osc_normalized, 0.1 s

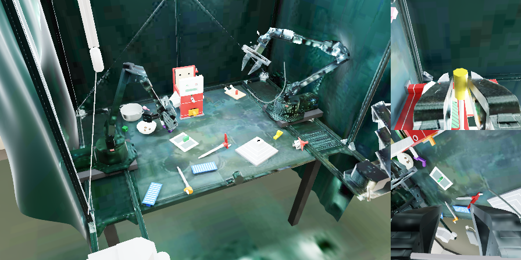R 80 -239 292, -6 59 -80, -49 -72 -50, 33. L 199 171 134, 100 -5 0, 0 1 100, 15. Camera -1021 484 936, 73 -30 -62, -38 -93 0

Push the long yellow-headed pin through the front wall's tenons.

[0.000, 0.000, 0.000, 0.000, 0.000, 0.000, -0.19, -0.001, -0.017, 0.000, 0.000, 0.000, 0.000, 1.00]
